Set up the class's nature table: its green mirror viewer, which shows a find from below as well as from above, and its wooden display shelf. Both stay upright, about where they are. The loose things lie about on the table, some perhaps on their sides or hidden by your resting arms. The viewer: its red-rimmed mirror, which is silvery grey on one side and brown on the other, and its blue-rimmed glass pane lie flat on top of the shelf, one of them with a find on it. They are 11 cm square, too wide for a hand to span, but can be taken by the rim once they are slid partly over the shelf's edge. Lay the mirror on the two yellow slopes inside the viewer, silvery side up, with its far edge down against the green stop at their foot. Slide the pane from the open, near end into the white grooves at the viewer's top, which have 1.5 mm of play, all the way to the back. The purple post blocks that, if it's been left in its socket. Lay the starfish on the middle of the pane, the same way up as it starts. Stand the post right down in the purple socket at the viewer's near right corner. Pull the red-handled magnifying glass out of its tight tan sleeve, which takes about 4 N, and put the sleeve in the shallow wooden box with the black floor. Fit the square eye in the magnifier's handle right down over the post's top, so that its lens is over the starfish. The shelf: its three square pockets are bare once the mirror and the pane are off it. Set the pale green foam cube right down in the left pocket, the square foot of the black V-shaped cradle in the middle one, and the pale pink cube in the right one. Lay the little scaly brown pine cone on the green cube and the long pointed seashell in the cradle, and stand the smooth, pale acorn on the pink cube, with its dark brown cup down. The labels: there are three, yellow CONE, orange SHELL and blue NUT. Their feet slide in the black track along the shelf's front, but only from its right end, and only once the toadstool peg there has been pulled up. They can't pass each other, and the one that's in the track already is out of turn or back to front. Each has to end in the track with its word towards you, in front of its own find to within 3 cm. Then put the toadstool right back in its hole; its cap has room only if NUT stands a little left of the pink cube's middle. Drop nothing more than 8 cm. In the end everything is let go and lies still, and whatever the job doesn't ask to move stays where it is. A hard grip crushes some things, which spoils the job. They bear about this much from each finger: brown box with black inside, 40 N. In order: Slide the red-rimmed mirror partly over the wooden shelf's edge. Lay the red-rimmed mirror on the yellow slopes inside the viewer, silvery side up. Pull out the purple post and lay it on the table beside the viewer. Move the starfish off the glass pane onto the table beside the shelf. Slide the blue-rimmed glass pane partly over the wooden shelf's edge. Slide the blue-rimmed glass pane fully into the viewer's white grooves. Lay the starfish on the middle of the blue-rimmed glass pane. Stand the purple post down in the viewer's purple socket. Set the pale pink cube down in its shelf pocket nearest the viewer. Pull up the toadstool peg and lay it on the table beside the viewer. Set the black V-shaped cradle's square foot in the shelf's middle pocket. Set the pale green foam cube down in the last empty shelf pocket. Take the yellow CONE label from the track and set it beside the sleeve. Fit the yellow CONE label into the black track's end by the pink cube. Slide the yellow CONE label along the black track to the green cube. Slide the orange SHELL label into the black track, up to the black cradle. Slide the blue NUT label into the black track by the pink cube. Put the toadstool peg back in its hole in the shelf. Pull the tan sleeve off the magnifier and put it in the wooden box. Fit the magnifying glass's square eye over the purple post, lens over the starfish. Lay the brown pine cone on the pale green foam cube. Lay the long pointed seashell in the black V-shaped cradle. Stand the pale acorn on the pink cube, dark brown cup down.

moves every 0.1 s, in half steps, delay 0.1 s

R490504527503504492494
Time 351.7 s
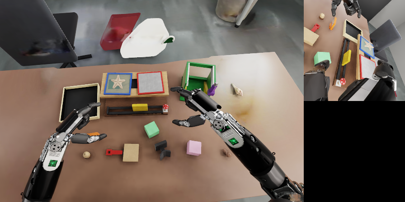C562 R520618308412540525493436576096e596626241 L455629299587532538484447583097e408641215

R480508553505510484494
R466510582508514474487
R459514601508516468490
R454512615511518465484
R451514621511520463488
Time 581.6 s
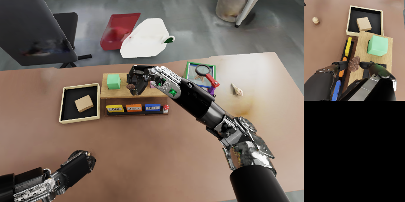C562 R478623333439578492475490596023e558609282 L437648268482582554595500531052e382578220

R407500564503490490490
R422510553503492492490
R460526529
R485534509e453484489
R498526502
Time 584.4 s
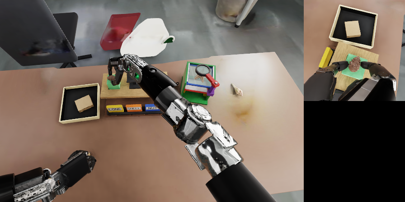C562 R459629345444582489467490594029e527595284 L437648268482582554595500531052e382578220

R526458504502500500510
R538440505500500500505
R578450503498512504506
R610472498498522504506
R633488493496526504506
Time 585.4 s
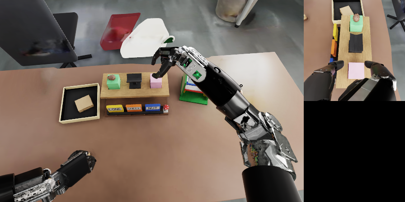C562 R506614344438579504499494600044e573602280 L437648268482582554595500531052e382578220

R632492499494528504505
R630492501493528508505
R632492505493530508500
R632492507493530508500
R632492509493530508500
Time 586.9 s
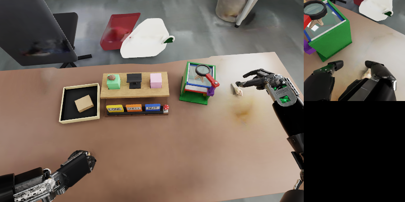C562 R597638345457575551578502563046e604604250 L437648268482582554595500531052e382578220

R561582490498532496500
R545558493498522496500
R530542494498514498500
R514518499500508500500
R504504500
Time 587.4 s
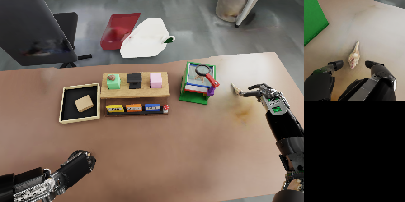C562 R609654343471577557589501545046e601612250 L437648268482582554595500531052e382578220

R500498500
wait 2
R491520513502500498500
R484542525
R482544523
R491530517
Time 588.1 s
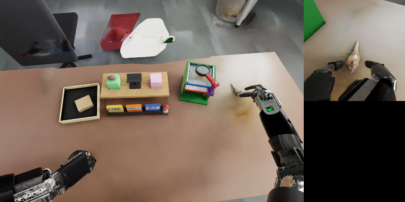C562 R608660346472576558590500544046e598615253 L437648268482582554595500531052e382578220

R495516510500500498486
R496506504500498498486
R498502502500498500478
R498502502500500500485
R498502502500500500474
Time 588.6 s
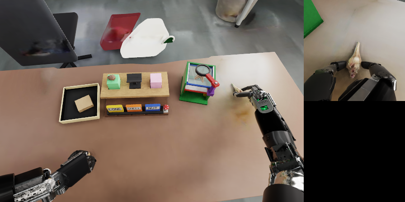C562 R607663348472576558590500544029e595616256 L437648268482582554595500531052e382578220

R498502502500500500475
R500502500500500500475
R500502500500500500475
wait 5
R498476500
R498450500
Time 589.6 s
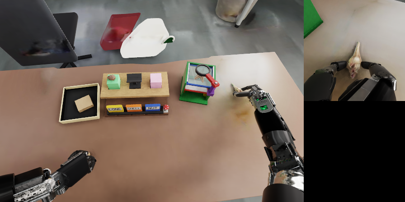C562 R607663348472576558590500544029e596615256 L437648268482582554595500531052e382578220

R484416501504486502490
R464404499508474507490
R448394498509464509490
R440392498511458511490
R438390498511458511490
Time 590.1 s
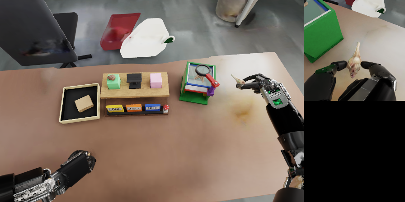C562 R598641348456572554579503561029e602608252 L437648268482582554595500531052e382578220

R434394497511458511490
R424396499512460507490
R416404498510462505490
R400422497506468500490
R390440496504472496490
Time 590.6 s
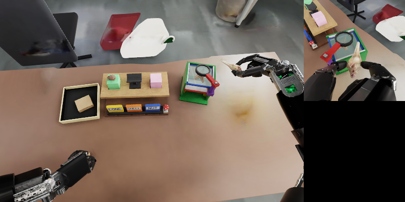C562 R579616347434564540553502585029e604599254 L437648268482582554595500531052e382578220

R378464495504472494490
R374480497502472494490
R372492499501470492490
R372496501501470492490
R372500501500470494490
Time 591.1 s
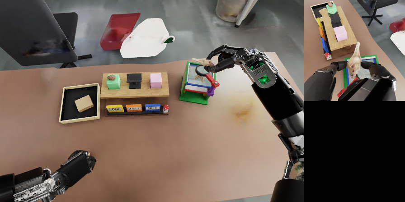C562 R548610347430568523530498595029e597599264 L437648268482582554595500531052e382578220

R374500501500472494490
R376504499501472492490
R376506499501470492490
R376510499499472492490
R376514497499472492490
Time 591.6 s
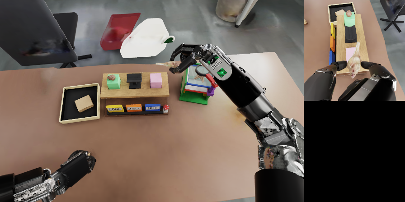C562 R516613347431572505504498600029e580599278 L437648268482582554595500531052e382578220

R378520495498472494490
R380522496498474494490
R402530495498478494490
R424534497500482494490
R462538499500492496490
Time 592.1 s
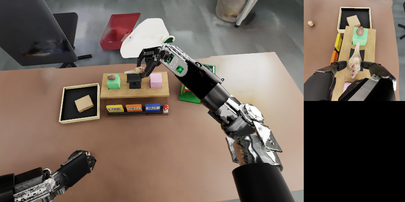C562 R487620346436576488482500598029e559599286 L437648268482582554595500531052e382578220

R488536499
R504524502
R502508500
hold
hold
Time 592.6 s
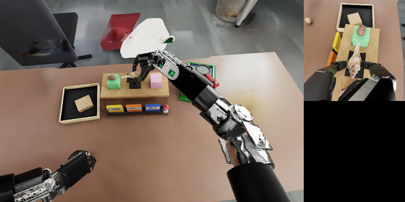C562 R484625346437577487480500598028e554600286 L437648268482582554595500531052e382578220

R502502502
R504504502
R504506502
R504508502
R504510502
R502508502
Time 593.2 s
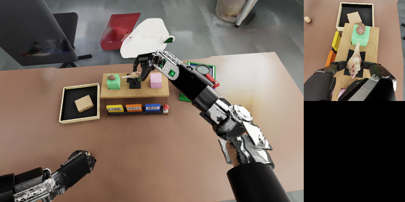C562 R484626346437577487479500598028e554601286 L437648268482582554595500531052e382578220

R502508500
R500508500
R500506500
R500506500
R500500500
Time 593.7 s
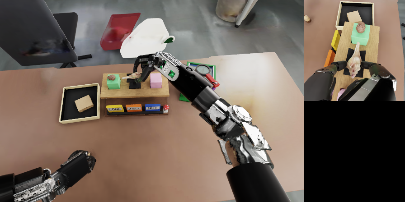C562 R484628346437577487479499598028e554601286 L437648268482582554595500531052e382578220

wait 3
R500500500500500500515
R500500500500500500515
R506488500500500500524
R510478503500500500515
R528454504502502502509
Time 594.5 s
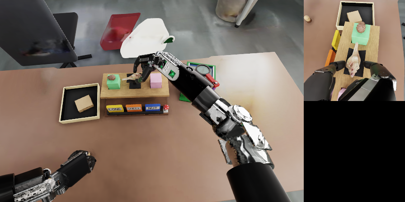C562 R485627346438577487480500598040e556601286 L437648268482582554595500531052e382578220

R540438501502504504505
R573444483505518514500
R597460465508530523500
R616474454510536525500 L497524512
R614476448510538527500 L494548524
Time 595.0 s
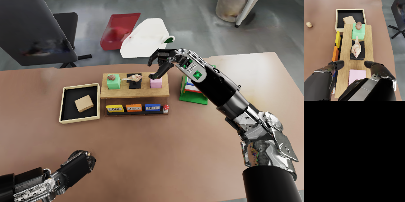C562 R502615342428570502496494600043e574603279 L437648268482582555595500531052e382579220

R618482448510540527500 L494560526
R618484450510540527500e596528396 L492562528
R620492454510540527500e582520389 L495548520
R621500456512540525500 L497532512
R621506458512540523500 L500516506500500498482
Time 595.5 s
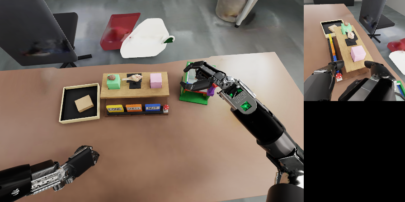C562 R532611331420548536535488593043e598612254 L435661274482582555595500531051e383587227

R621508460512540523500 L502508504500500498482
R621510460514540527500 L502504502500500500479
R623512461514540527500 L502504500500500500487
R621516460514538529500e491524393 L500502500500500500477
R619516462516536531500 L500502500500500500482
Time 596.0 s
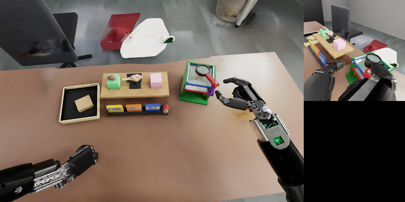C562 R563613321431524568568489573043e603620225 L435663275482582555595500532022e383589228

R607516467514532529500 L500502500500500500483
R594516471512528525500 L500502500500500500483
R570510479509520519500
R549508485505514512500
R525502494504508506500
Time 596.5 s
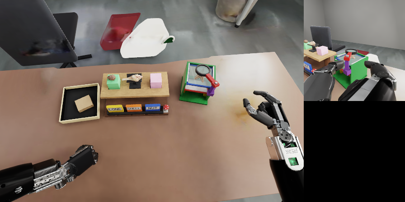C562 R586616314446502584584499554043e598626209 L435663275482582555595500532022e383589228

R508500497
hold
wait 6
L500476500
L500450500
L526436528500502498490
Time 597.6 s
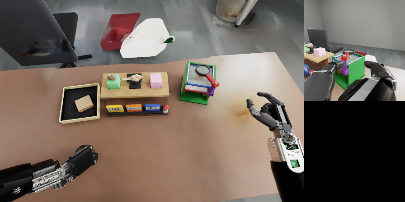C562 R588616313448500585585500552043e597626208 L435660275482582554595500532021e383588228

L550438552500502496490
L575442573503504492490
L582446582501504492490
L586448584501504492490
L586446584503504492490
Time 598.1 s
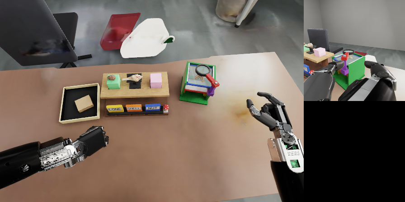C562 R588616313448500586586500552043e597626208 L449646290486584553595497530021e387591239

L586446584501504492490
L586446584500502494490
L586444584
L586442582500500498490
L582440582498498500490
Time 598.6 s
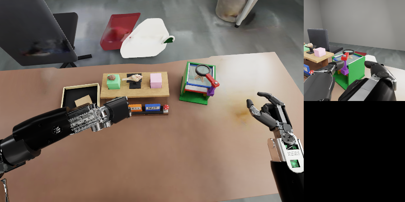C562 R588616313448500586586500552043e597626208 L470633311490584552595493530021e404596260

L582438582500496502490
L582440582500494504490
L584444582500492504490
L584462586504486506490
L586476588506482506490
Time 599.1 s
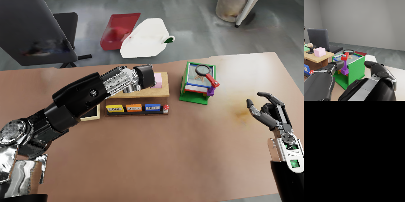C562 R588616313448500586586500552043e597626208 L490620333483584551593497536021e430591274

L573504573506482506490
L558522556506482506490
L530534530502490504490
L512534507
L498522502
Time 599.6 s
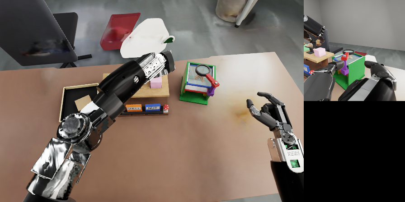C562 R588616313448500586586500552043e597626208 L504623347473582551588499547021e459589276

L502510498
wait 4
L500502500
L500506500
L500506500
L500508500
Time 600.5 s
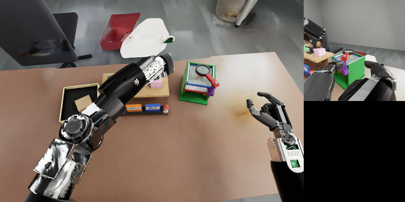C562 R588616313448500586586500552043e597626208 L504626347473582551588500547021e459590276

L500508500
L500506500
L500504500
L500506500
L500508500
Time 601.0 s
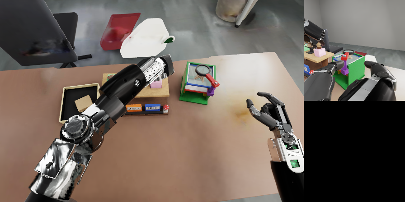C562 R588616313448500586586500552043e597626208 L504628347473582551588500548021e459591276

L500508500
L500506500
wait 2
L500500500
hold
L500498500
hold
L500498500500500500508
L500496500
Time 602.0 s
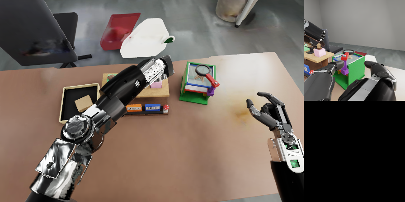C562 R588616313448500586586500552043e597626208 L504628347473582551588500548021e459592276

L500496500500500500514
L500496500500500500506
L500496498500500500510
L500496498500500500512
L498496500500500500520
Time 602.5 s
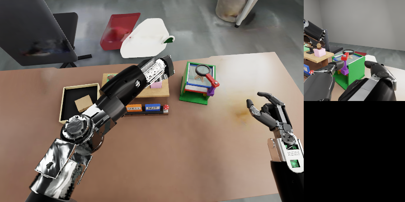C562 R588616313448500586586500552043e597626208 L504628347473582551588500547027e459591276

L500496498500500500516
L507472488500500500509
L512450479
L498434468509492487500
L481432459516486473500
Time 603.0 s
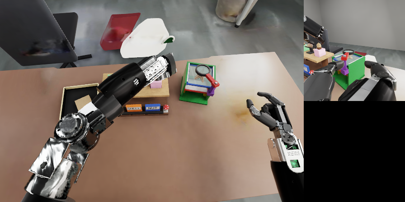C562 R588616313448500586586500552043e597626208 L506621344473582551587498549041e453590276

L439456456523478458500
L411476452528472448500
L383494450528470446500e329526446
L379498447528472444500e341526425
L372504445528470446500
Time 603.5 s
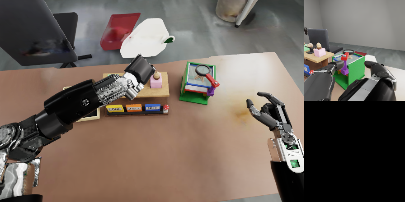C562 R588616313448500586586500552043e597626208 L487612332495574567563450560041e418594269

L374504445528470446500
L374502445528470446500
L374504445526470444500
L374506445526470444500
L374508445526470446500e466570355
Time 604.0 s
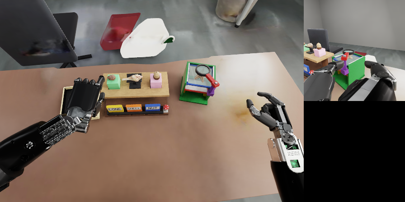C562 R588616313448500586586500552043e597626208 L455610319509551586510414550041e392606240

L374510443526468446500e492580355
L376516443524468442500
L378518445526468442500
L380520445526468442500
L382524446526468440500
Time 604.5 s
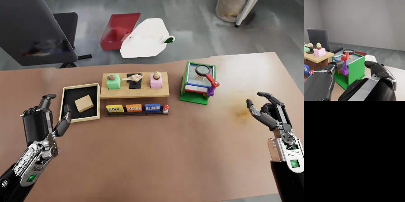C562 R588616313448500586586500552044e597626208 L423611306503522597454414521041e393624208

L383524448528468440500
L397522455526472450500
L409518459521476455500e576554471
L434512469516482467500e563544488
L454510477512486477500
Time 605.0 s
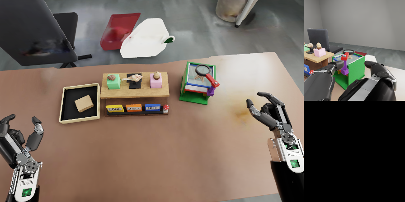C562 R588616313448500586586500552044e597626208 L397616294485502599418443489041e409639193

L479504488507494488500
L494500498
hold
hold
hold
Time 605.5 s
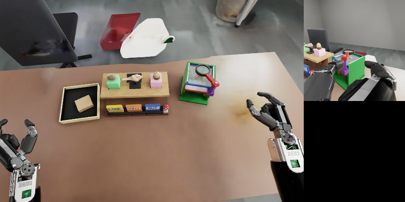C562 R588616313448500586586500552044e597626208 L393617293481500598415450483041e414642193

hold
hold
hold
hold
hold
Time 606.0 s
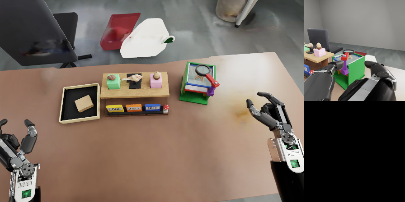C562 R588616313448500586586500552044e597626208 L393617293481500598415450483041e414642193

hold
hold
hold
hold
hold
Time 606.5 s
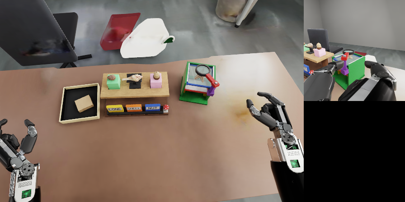C562 R588616313448500586586500552044e597626208 L393617293481500598415450483041e414642193

done
